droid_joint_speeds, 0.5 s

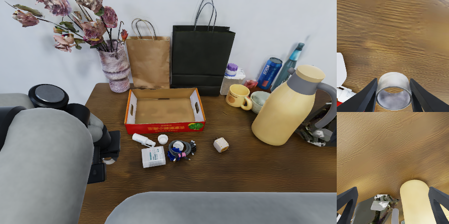R joints -45 138 -41 -140 -21 -55 -41, 250 -341 264, 0 0 -100, 50 87 0, 89. L joints -12 103 -23 -146 -39 -36 -57, 317 239 87, 1 1 -100, -17 98 1, 40. Torso joints 529. Base. Camera 62 58 554, 70 0 -71, 0 -100 1

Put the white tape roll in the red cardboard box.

[0.00, 0.00, 0.00, 0.00, 0.00, 0.00, 0.00, 0.01, 0.00, 0.00, 0.00, -0.01, 0.01, 0.00, 0.01, 1.00, 0.000, 0.000, 0.000, 0.000]
